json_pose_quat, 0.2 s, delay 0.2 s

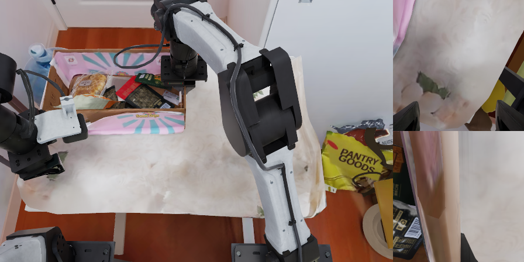R 390 -16 63, -2 3 -100, 4 -100 -4, 4. L 186 226 148, 7 -15 -99, -91 -42 0, 65. Camera -24 -51 707, 42 1 -91, 1 -100 0
{"right": {"position": [0.390, -0.016, 0.063], "rotation": [0.018, -1.000, -0.022, 0.010], "gripper": 0.004}, "left": {"position": [0.186, 0.226, 0.148], "rotation": [0.046, 0.840, -0.536, 0.070], "gripper": 0.065}}

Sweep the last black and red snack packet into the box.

{"right": {"position": [0.392, -0.016, 0.062], "rotation": [0.009, -1.000, -0.027, 0.007], "gripper": 0.000}, "left": {"rotation": [0.046, 0.840, -0.536, 0.069]}}
